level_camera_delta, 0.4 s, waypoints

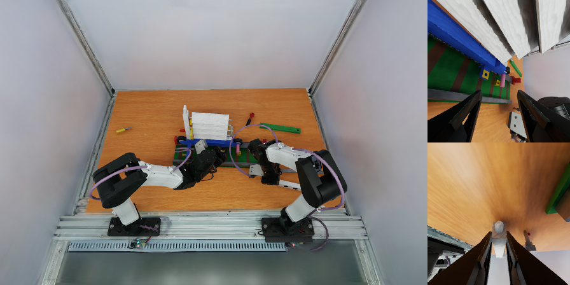R 266 919 364, 37 93 -7, 24 -3 97, 19. L 26 840 456, 50 46 74, 60 -79 8, 58. Camera 944, 0 85 52, 100 0 0

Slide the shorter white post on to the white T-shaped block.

R502484495497500499487 L500500500500500500501
